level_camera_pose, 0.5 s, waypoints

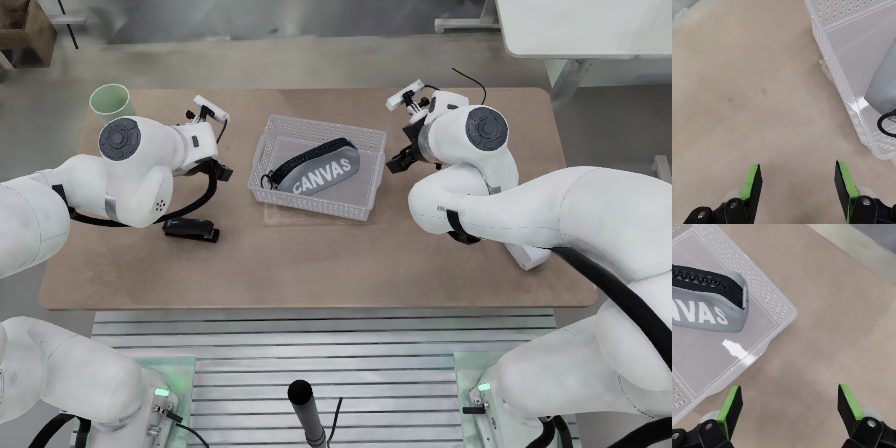R 157 928 650, -22 85 49, 79 -14 60, 84. L -270 952 627, 17 89 43, 87 7 -49, 64. Camera 1063, 0 89 45, 100 0 0
R539732413478585549579486560084 L432738407517589543587507451064

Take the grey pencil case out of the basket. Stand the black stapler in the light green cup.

R523729414477592532596516523084 L425732400534589531594469487055
